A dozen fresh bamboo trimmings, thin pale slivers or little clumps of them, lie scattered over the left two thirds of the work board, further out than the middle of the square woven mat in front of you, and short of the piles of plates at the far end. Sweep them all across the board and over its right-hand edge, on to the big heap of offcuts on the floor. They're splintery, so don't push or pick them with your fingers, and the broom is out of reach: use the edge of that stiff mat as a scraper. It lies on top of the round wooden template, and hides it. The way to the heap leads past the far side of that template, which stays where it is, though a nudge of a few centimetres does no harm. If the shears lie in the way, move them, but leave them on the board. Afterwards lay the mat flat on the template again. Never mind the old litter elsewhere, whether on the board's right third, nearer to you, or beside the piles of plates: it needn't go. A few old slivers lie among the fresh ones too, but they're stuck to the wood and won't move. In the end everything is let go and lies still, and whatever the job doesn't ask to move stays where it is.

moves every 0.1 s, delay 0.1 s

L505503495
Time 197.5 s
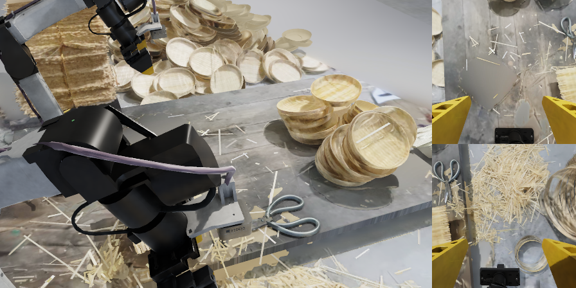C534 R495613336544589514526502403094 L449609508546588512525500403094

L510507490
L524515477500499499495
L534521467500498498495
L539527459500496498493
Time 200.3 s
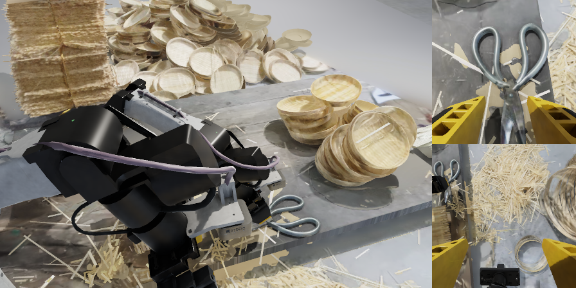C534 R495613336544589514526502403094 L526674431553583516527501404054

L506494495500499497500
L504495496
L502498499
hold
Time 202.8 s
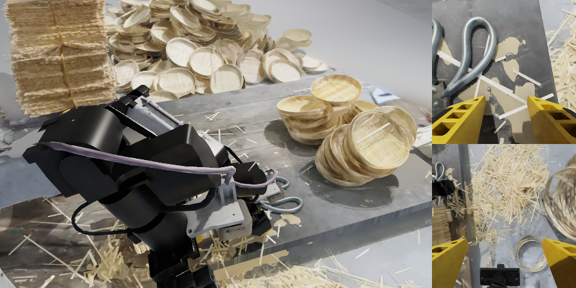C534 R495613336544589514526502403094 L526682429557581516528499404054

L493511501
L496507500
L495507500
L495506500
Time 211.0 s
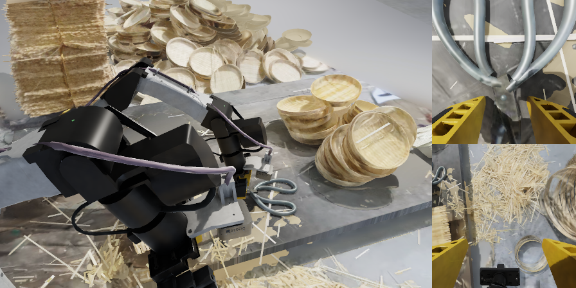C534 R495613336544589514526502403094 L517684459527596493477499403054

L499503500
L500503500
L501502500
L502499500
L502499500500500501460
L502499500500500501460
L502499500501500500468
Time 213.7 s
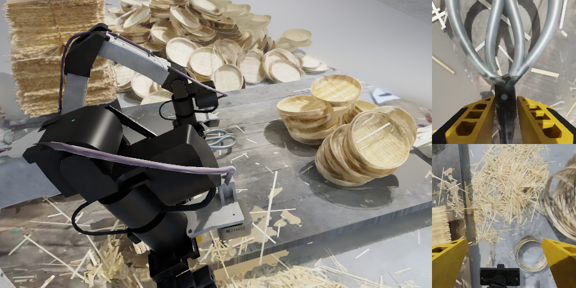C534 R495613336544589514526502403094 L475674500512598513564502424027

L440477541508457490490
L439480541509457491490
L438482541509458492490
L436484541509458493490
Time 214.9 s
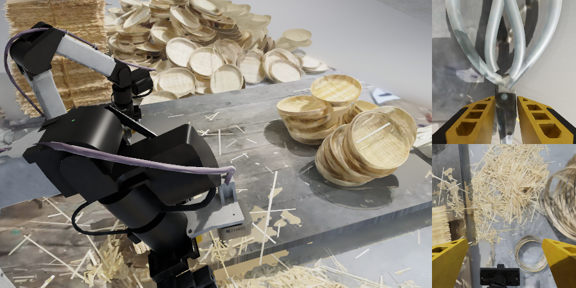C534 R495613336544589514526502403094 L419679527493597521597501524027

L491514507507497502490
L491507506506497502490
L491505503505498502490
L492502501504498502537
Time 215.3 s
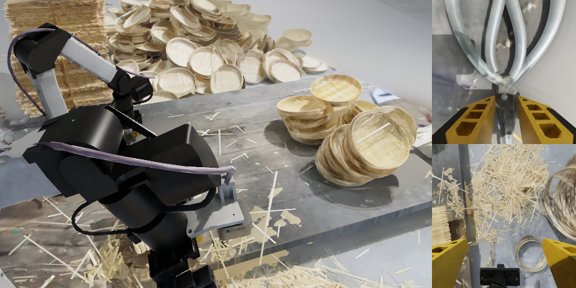C534 R495613336544589514526502403094 L419684529494597525597500525027

L491502501503498502537
L492502500503498502527
L492502498
L492502498
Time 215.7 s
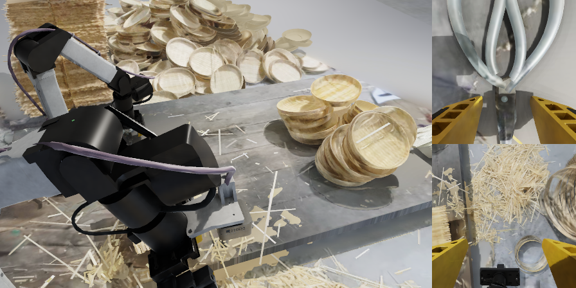C534 R495613336544589514526502403094 L418684530493596526597500526062

L492502498
L492502498
L492502498
L492502498
L492502498
L492502498
L492502498
L492502498
L492502498
L493496498
L493490498
L494474498
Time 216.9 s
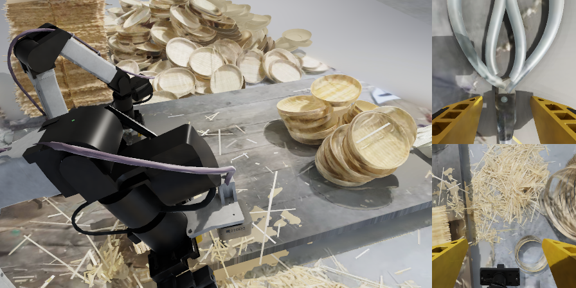C534 R495613336544589514526502403094 L418684529493596526597500526062

L498458501
L511448507504502496500
L520445509505504493500
L527460498498512492500
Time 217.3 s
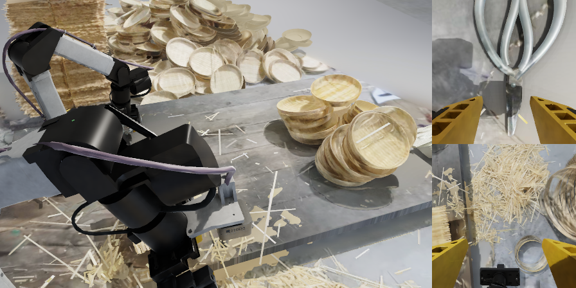C534 R495613336544589514526502403094 L416675527488597521596506526062

L533475487491519490500
L540486477485527489500
L542493471481531488500
L543494466479533487500
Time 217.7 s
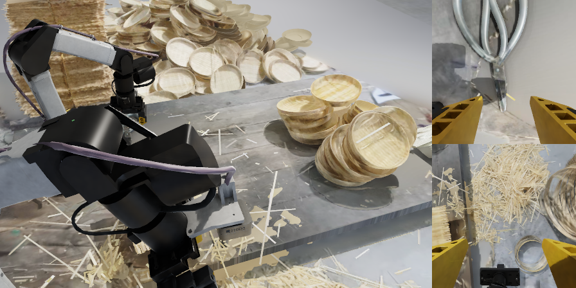C534 R495613336544589514526502403094 L424670524497599512599502510062

L544492463479534485500
L544489461479534483494
L544487459479534482494
L542484458479533480500
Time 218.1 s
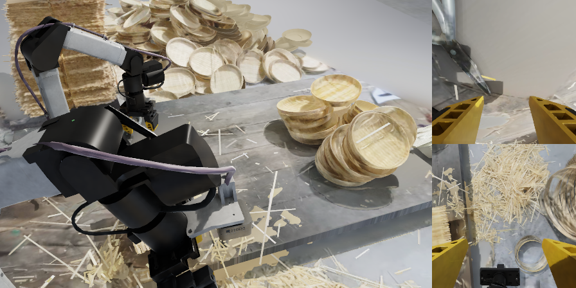C534 R495613336544589514526502403094 L433671515505599491598493484059

L542482457478533478500
L541478456478532477500
L540476455478531475500
L539473455478529473495
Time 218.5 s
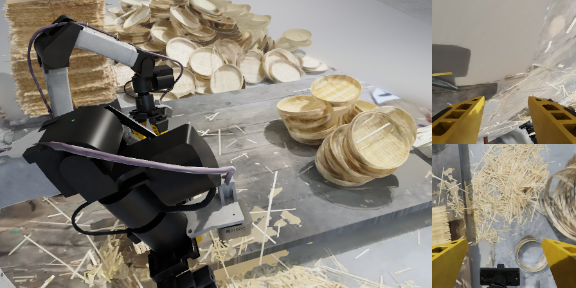C534 R495613336544589514526502403094 L446670502513591462585470457057

L538471455477528472495
L538467455476526470500
L538465455476525468500
L537461456475523466500
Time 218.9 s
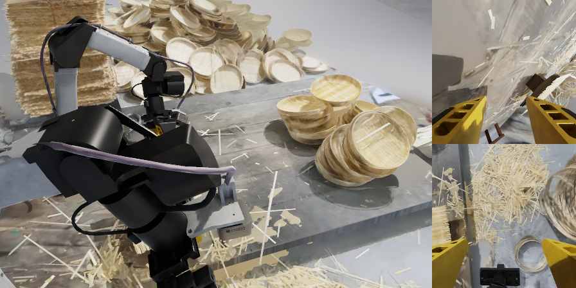C534 R495613336544589514526502403094 L456666490518576438563443447052

L536459457475521465500
L533460462476517466500
L531460466478514467500
L524465474482509473495
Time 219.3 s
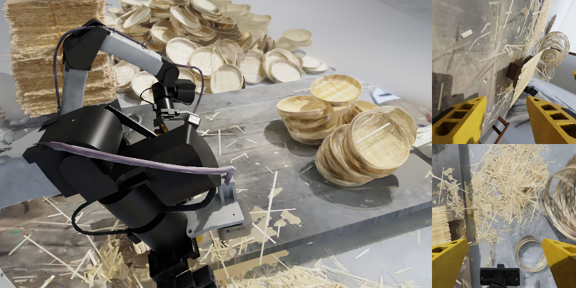C534 R495613336544589514526502403094 L465660478520554418535418454052

L519469481487506477495
L513474488491503484500
L510479492494502488500
L508482494496502491500
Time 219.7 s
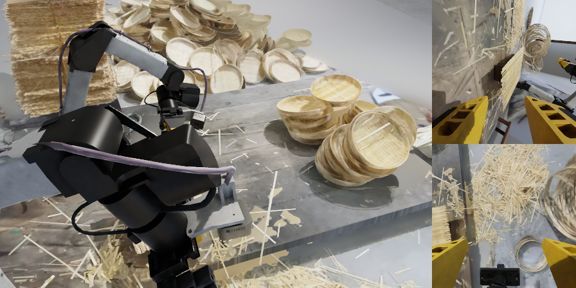C534 R495613336544589514526502403094 L469656474523541412519409462048

L507484495497501493500
L506485495498501493500
L506486495498501493500
L505487496498501494500
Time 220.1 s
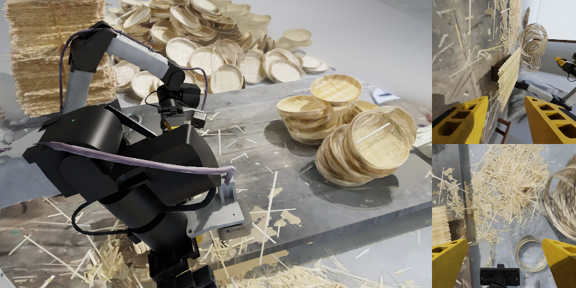C534 R495613336544589514526502403094 L470655473523539411516408464048

L503490498499501495500
L501493499
L500496500
L500497500
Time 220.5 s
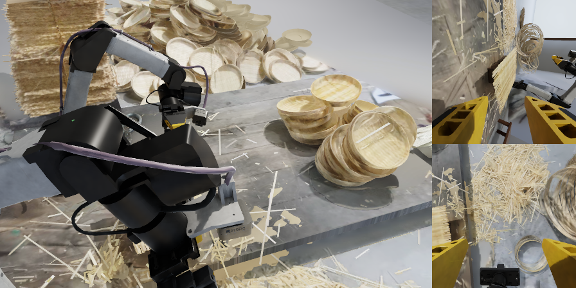C534 R495613336544589514526502403094 L471652473524537410512407465048

L500498500
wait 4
L499504497499500500500
L499510493497501499500
L497524484492503499500
L494539476487504500500
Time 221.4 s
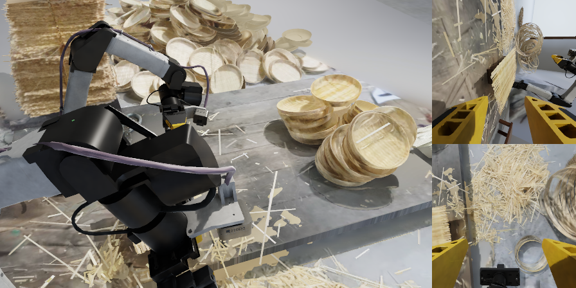C534 R495613336544589514526502403094 L472652472524536410510407465048

L493544468485505502500
L493542465486504504500
L496527462488503505500
L497517461489501509500
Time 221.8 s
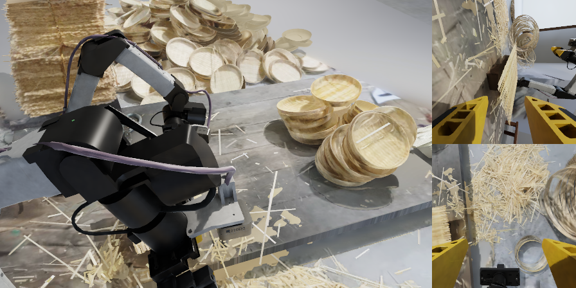C534 R495613336544589514526502403094 L473662462520525405496404473048

L495513463490500514500
L491508466491499519500
L490504476492498521500
L489505484493498523500
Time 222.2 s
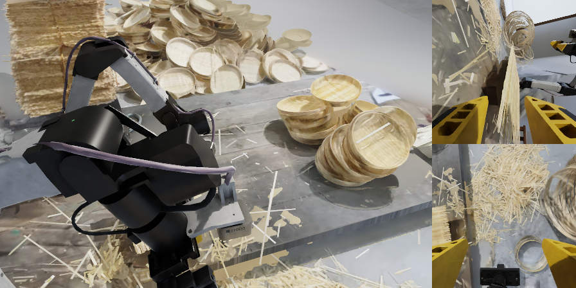C534 R495613336544589514526502403094 L476665450519519404487403478048

L489508493495498520500
L490508497497498515500
L491508499498499510500
L491507499499499508500
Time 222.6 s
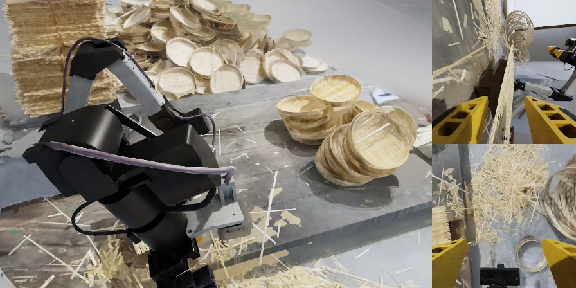C534 R495613336544589514526502403094 L476665447518517403499402482048

L491507499499499506500
L491507499499500506500
L493505500499500505500
L496503500
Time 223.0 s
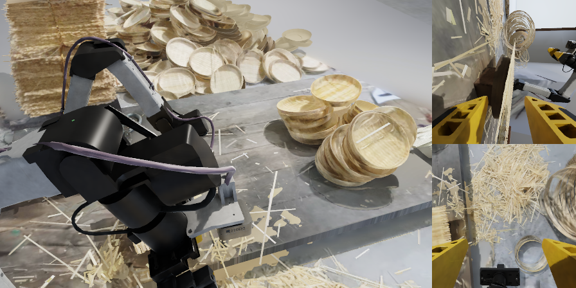C534 R495613336544589514526502403094 L474667447518517403504402483048

L498502500
L499502500
hold
hold
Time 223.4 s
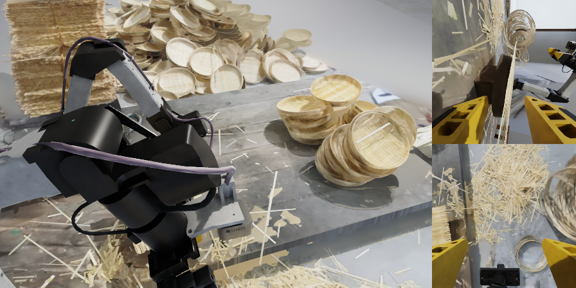C534 R495613336544589514526502403094 L473667447517517403506402484048

L500500500500500500460
L500498500500500500460
L500493501500499500476
L501490502502498500493
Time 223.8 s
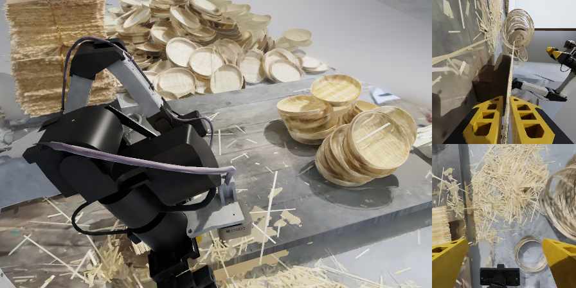C534 R495613336544589514526502403094 L473666446517516403506401485007

L502479507505494500500
L503468512507491501500
L503457527508485501500
L505452542509481499499
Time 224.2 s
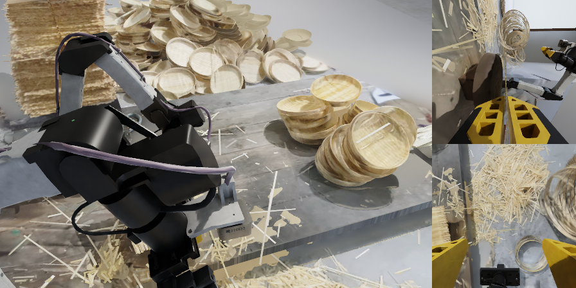C534 R495613336544589514526502403094 L472658446518515403504401485002

L506456558511476499499
L508458565513475497499
L511456571517475492499
L511454573521476488499
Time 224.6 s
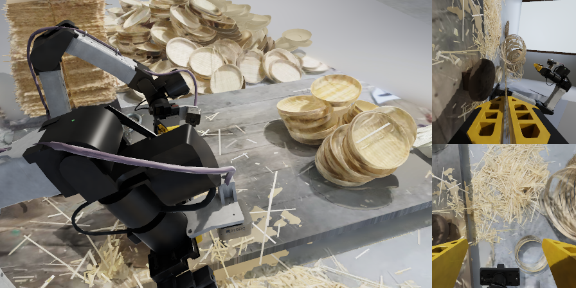C534 R495613336544589514526502403094 L470642465541524412514403480002

L507460574526479487499
L504465574530482487499
L502472576535485487499
L499477577539488487499
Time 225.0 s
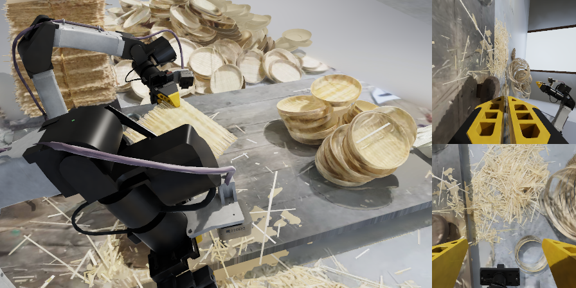C534 R495613336544589514526502403094 L470630487562536430515407465002

L497482579541489488499
L496486580541489489499
L494493580540488491499
L491497580538488493499
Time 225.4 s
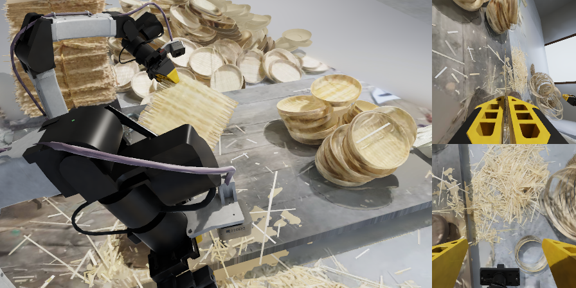C534 R495613336544589514526502403094 L467623511576548456512424436002

L485501580537487493499
L479502580537487492499
L471510577535487492499
L464520572531487494499
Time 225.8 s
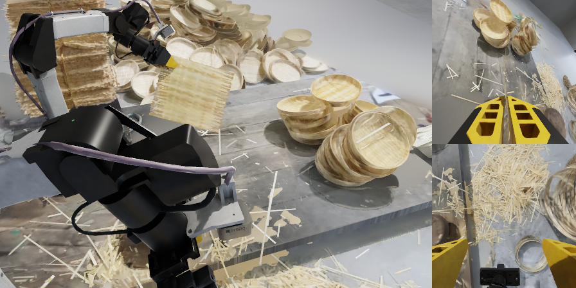C534 R495613336544589514526502403094 L462621536586549488515452414002

L462526569530488493499
L462529566529488493499
L466532556524490494499
L471535549518492495499
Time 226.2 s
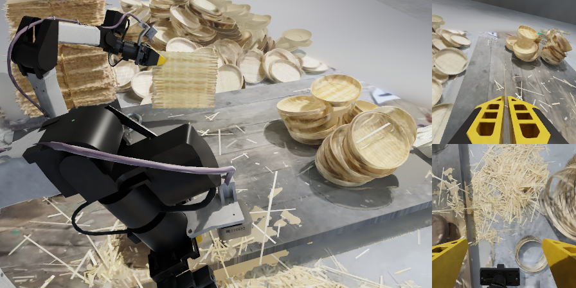C534 R495613336544589514526502403094 L450626560591537519526485405002

L479534535510494497499
L484528524504495499499
L491518513
L494511508
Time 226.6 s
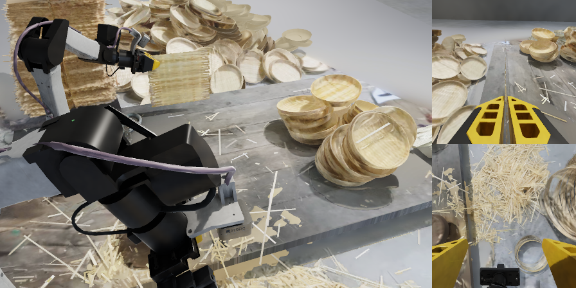C534 R495613336544589514526502403094 L444634570591528529531498405002

L496509506
L496509506
L496509507
L496509507
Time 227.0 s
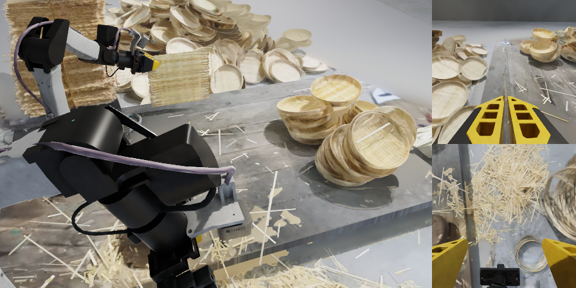C534 R495613336544589514526502403094 L444634570592528529531498405002

L496508506
L497505504
L498502503
L499501502
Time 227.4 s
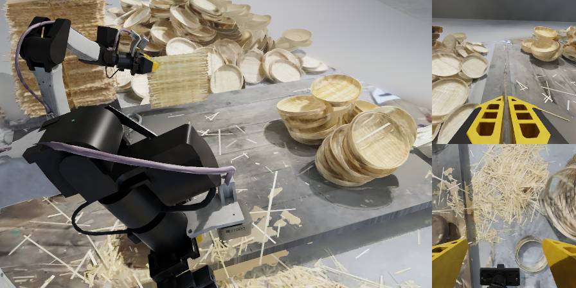C534 R495613336544589514526502403094 L443636571591529530532497405002

L499501502
hold
hold
hold
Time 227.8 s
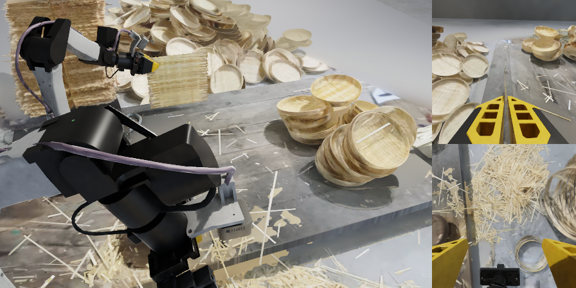C534 R495613336544589514526502403094 L443636571591529530532498405003

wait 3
L500504500
L500509500
L500521500500500503499
L499531499499500505499
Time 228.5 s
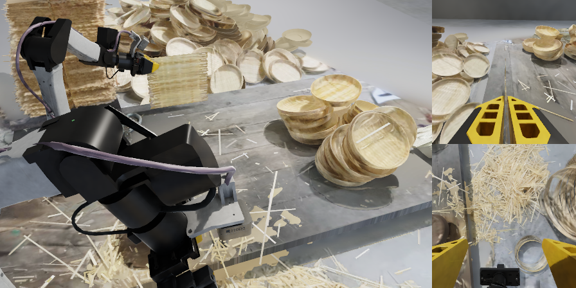C534 R495613336544589514526502403094 L443637572591529531533498406003

L501534494498499505499
L504533487498498505499
L511532467495496505499
L517531448492494506499
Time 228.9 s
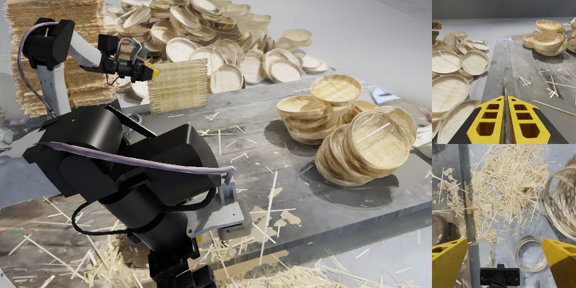C534 R495613336544589514526502403094 L443643570590529532533503405003

L523530433489492506499
L524528428486491505499
L523527431484491504499
L520527436483490504499
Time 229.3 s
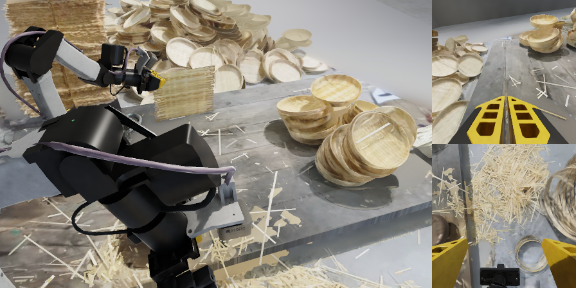C534 R495613336544589514526502403094 L451643551587530538537511408002

L517526442484490504499
L516526443484491505499
L515525445485492505499
L514525445486493506499
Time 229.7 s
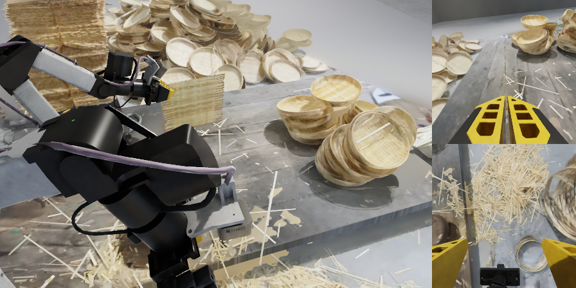C534 R495613336544589514526502403094 L461643532585533541541509409002

L514524446487494506499
L514524446488494506499
L516522444488495505499
L518521441488496504499
